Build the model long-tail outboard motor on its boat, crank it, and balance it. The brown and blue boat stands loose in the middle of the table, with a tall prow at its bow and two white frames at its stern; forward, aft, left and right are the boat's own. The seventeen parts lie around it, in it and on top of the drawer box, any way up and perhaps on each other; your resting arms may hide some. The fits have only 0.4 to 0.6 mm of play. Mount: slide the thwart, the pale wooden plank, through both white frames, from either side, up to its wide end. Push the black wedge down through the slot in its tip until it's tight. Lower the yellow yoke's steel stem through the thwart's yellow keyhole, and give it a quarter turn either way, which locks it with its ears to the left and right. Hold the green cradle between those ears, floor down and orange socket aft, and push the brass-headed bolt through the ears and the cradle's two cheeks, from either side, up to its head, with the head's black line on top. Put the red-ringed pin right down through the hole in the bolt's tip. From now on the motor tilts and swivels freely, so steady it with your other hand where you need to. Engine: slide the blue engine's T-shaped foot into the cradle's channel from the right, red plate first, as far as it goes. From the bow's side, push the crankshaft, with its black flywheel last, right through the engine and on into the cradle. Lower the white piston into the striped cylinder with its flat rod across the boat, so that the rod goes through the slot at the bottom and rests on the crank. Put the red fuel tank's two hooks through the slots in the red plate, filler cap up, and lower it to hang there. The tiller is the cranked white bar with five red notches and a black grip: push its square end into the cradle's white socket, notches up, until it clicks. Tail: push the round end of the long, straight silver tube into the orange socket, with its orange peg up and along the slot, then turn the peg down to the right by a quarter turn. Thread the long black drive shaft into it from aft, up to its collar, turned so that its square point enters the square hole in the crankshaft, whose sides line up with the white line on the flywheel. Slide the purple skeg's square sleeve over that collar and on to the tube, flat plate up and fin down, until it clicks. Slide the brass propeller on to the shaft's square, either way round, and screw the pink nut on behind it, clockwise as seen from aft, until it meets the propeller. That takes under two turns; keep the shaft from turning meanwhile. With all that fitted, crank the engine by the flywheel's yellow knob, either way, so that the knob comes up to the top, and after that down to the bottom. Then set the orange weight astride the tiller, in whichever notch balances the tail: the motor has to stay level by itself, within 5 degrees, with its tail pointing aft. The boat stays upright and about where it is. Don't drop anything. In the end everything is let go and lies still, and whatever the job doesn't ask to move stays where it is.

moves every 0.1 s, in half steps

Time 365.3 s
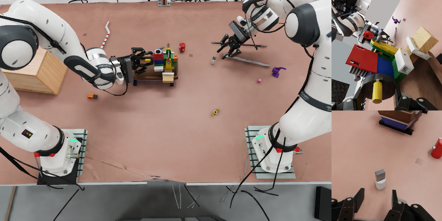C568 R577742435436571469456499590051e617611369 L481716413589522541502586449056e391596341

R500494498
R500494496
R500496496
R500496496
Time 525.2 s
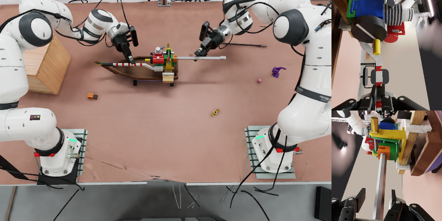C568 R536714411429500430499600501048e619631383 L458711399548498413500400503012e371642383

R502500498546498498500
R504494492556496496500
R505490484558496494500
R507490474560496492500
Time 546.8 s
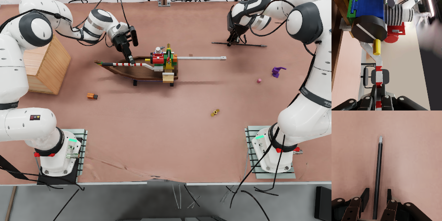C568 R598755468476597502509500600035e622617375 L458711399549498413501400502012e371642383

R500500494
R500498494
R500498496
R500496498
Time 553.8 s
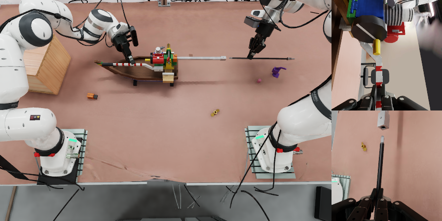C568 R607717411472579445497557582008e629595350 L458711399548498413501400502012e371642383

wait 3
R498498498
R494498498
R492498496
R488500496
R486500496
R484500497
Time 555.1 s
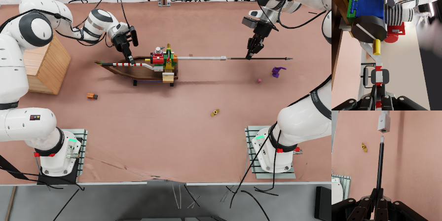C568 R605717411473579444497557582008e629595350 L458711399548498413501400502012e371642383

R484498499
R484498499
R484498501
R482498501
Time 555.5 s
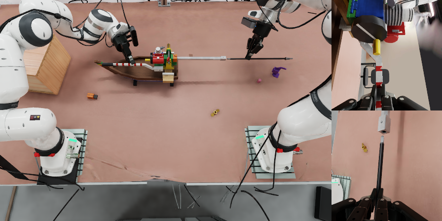C568 R605717411474579444497557582008e628595350 L458711399548498413501400502012e371642383

R482498501
R480498501
R480500501
R478500501
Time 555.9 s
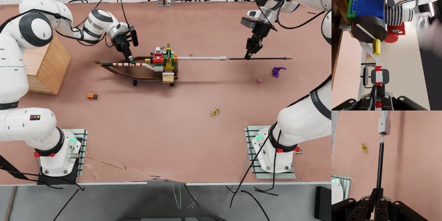C568 R604717411474579444497557582008e628595350 L458711399548498413501400502012e371642383

R480500501
R482500501
R484500503
R486500504
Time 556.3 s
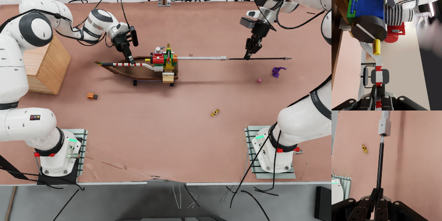C568 R603717411474579444497557582008e628595350 L458711399548498413501400502012e371642383

R488500504
R488500504
R488500504
R488498502
R490498502
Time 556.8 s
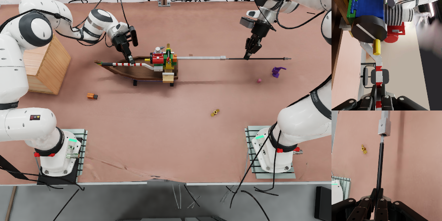C568 R603717411474579444497557582008e628595350 L457711399548498413501400503012e371642383

R490498502
R490498500
R490498500
R490500498
R492498498
R492498498
R492498498
R492498498
R492498498
R494498498
R498498498
R502498498
R504500500
R506500500
R506500502
R508500502
R508498502
R506498502
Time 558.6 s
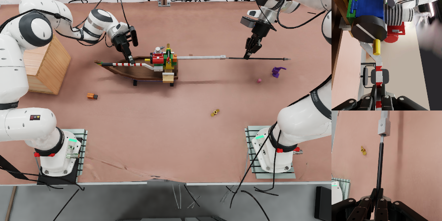C568 R603717412472579445498557582008e628596350 L458711399548498412501400503012e371642383

R506498502
R506498502
R506498502
R506500502
R506500502
R506500502
R506500500
R506500500
R506500498
R506500498
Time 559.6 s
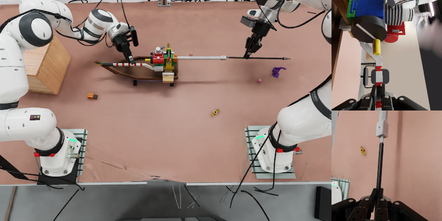C568 R603717412472579445497556582008e628596351 L458711399548498412500400502012e371642383

R506500496
R506500496 L496500502
R506500496 L496500502
R506500496 L496500502
R504498496 L496500502
R500498498 L496498502
R498498498 L496498502
R496498498500498496492 L496498502
R492498498 L496498502
R490498498 L496498502
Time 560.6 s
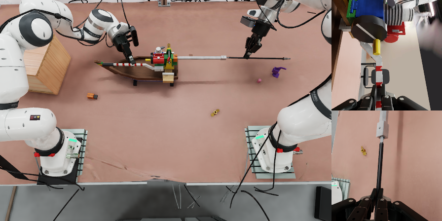C568 R602717412472578445497557582008e628596351 L458711399548498412500400502012e371642383

R488498498 L496498502
R486498498 L496498502
R486498500502500496492 L496498502
R484498499
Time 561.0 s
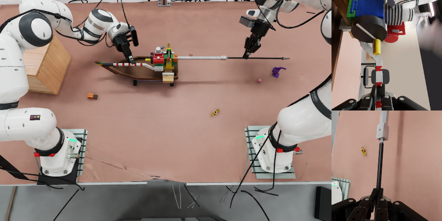C568 R601717412472578445496557582008e628596351 L458711399548498413500400502012e371642383

R484498499502500494492
R482498499502500494492
R482498499502502494492
R482498501502502494492
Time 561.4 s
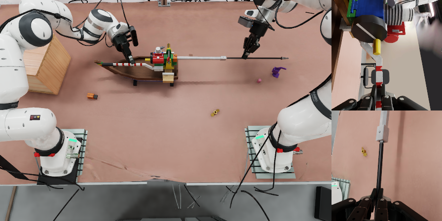C568 R600716411473578444495557582008e628596351 L458711399549498413501400502012e371642383

R482498501502502494492
R482498501502502494492
R484500501502502494492
R488500502502504494492
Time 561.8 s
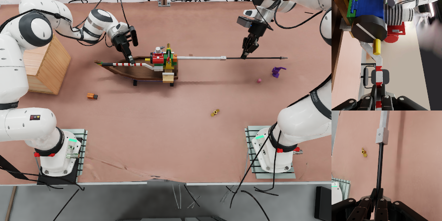C568 R599716411473579444495557582008e627596351 L458711399549498413501400502012e371642383

R490500502502504496492
R492500504504504496492
R492500504504504496492
R492500502
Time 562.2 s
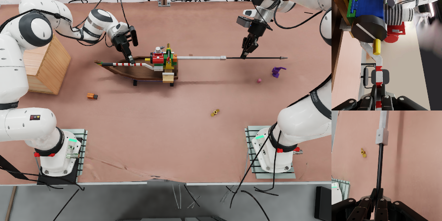C568 R598716412473579444496557582008e627596351 L458711399549498413501400502012e371642383

R492498500
R496498498
hold
R502498496
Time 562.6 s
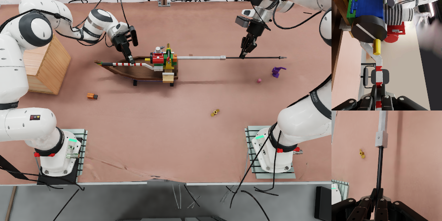C568 R597717412474580445498556583008e627596351 L458711399549498413500400502012e371642383

R504498496
R504498494
R504500494
R502500496
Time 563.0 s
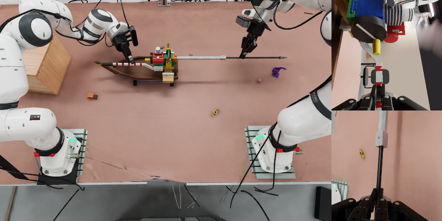C568 R597716412474580446498555583008e627595350 L458711399549498413501400502012e371642383

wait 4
R496500500
R492500500
R486498500
R482498499
R476498499502500500492
R470498499
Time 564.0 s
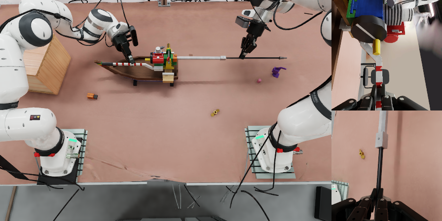C568 R597716412474580446498555583008e627595349 L458711399549498413501400502012e371642383

R466498499
R466498497502500500492
R466498497
R466498497504502500492
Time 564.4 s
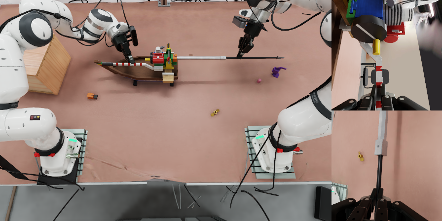C568 R593716412474581447498554584008e626595349 L458711399549498413501400502012e371642383

R466498497
R466498497
R468498497
R468498497
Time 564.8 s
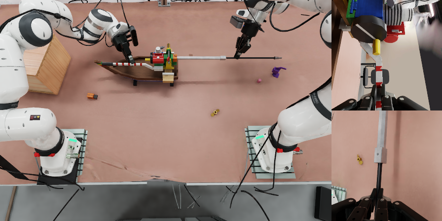C568 R589716411474582448499553585008e625594348 L458711399549498413501400502012e371642383

R468498497
R468498499
R468500499
R470500499
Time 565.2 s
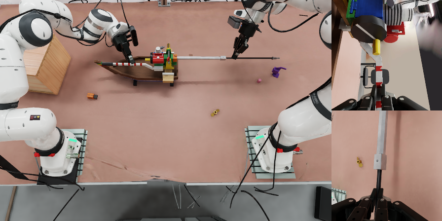C568 R586716411474582449499553585008e625594348 L458711399549498413500400502012e371642383

R472500499
R472500501
R474500501
R476500501
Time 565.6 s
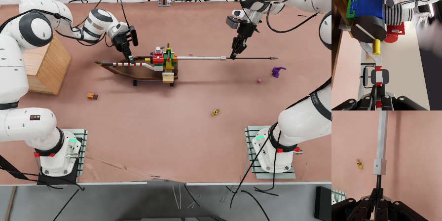C568 R584716411474582449499553585008e624594348 L458711399549498413500400502012e371642383

R478500501
R478500503
R480500503
R482500503
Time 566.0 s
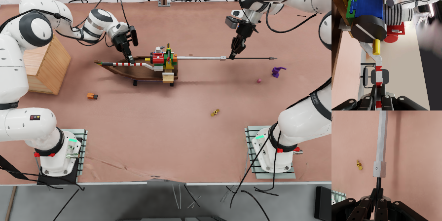C568 R583716411474582449499553585008e624594348 L458711399548498413500400502012e371642383

R484500503
R484500503
R486500504
R490500504
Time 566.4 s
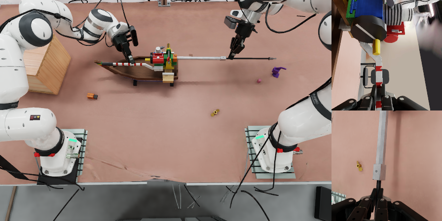C568 R582716411474582449499553585008e624594348 L458711399548498413500400502012e371642383

R494500504
R496500506
R498502504
R498502504
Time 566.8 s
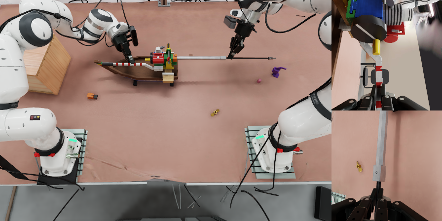C568 R582716411474582449499553585008e623594348 L458711399548498413500400503012e371642383

hold
hold
hold
hold
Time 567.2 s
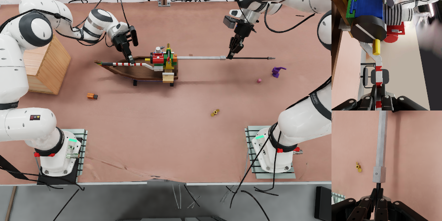C568 R581716411474582449499553585008e623595349 L458711399548498413500400503012e371642383

hold
R504498498
R504498498
R504498498
R504498498498500500520
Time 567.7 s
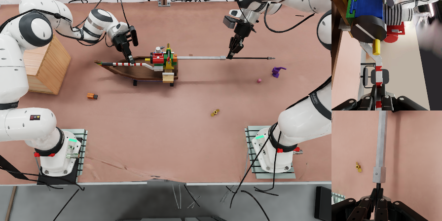C568 R581716411474582449499553585008e623595349 L458711399548498413500400503012e371642383

R504498498498500500520
R504498498500500500520
R504500500500500500510
R504504498
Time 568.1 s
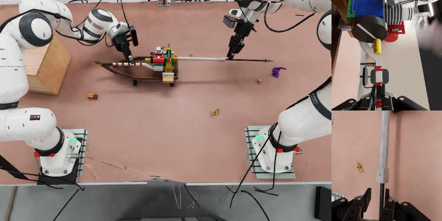C568 R581715411474581448499553585028e623595349 L458711399548498412500400503012e371642383

R504504498
R504504498 L500504500
R504504498 L500504500
R502504498 L500504500
R502504496 L500504500
R502504496 L500504500
R502498500
R504490504
R508482510 L500504500
R509474516
R511464522
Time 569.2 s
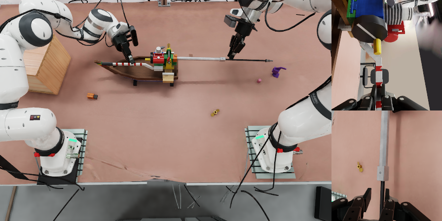C568 R582715412473581448499554584028e624595349 L458711399548498412500400503012e371642383

R513458526
R535452529502498500511
R559446528502498498511
R581446527502498498510
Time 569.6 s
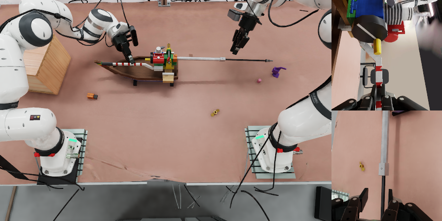C568 R584710415472580448499554584039e624595349 L458711399548498412500400503012e371642383

R595446525504496498500
R589452519504494496500
R592456515506494496500
R594460513506494496500
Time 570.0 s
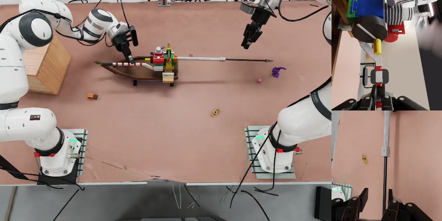C568 R598703419470580448500554584039e628594348 L458711399548498412500400503012e371642383

R594464513506494496500
R600470512506494496500
R604474510506494496500
R602478508506494496500
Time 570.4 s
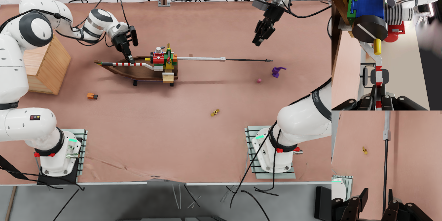C568 R612700421470581450499552585039e631594348 L458711399548498412500400503012e371642383

R604484504506494496500
R604490502506494496500
R602494500506494496500
R600506494506494496500
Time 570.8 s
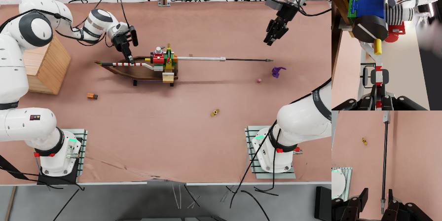C568 R625700422469582452499551586039e634594347 L458711399548498413501400503012e371642383

R592514491506494496500
R582520489504494494500
R566522488504494494500
R544530488504494494500
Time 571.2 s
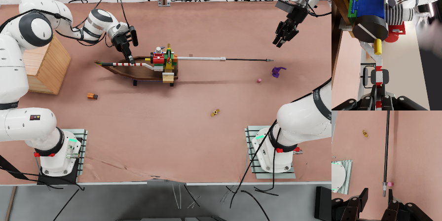C568 R637702420468582453498549587039e636594347 L458711399549498413501400503012e371642383

R528536487504494494500
R518538487504494494500
R514534488504494492500
R514530490504494492500
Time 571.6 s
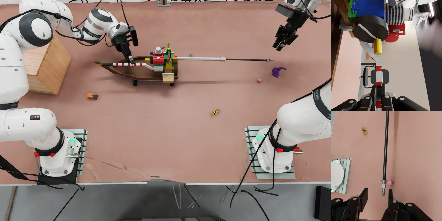C568 R638706418468582453499549587039e637594347 L458711399549498413500400502012e371642383

R514526490504494492500
R514524490504494494500
R514522490504492494500
R516520493504494494500
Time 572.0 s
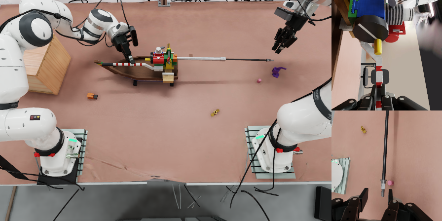C568 R638709416468582453498549587039e637594347 L458711399549498413501400502012e371642383

R516514497504494492500
R516510499504494492500
R516506501504494492500
R516506503504494494500
R516506503504494494500
